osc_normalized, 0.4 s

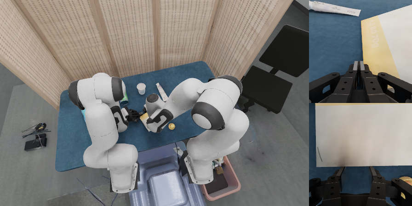R 258 9 65, -7 -4 -100, 46 -89 1, 35. L 377 119 22, 40 -77 -50, -89 -46 0, 2. Camera -186 43 1126, 51 -3 -86, -9 -100 -2

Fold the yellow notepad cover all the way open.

[0.089, 0.049, 0.198, 0.180, -0.257, 0.003, 0.16, 0.035, 0.022, 0.008, 0.002, 0.003, -0.003, 0.96]
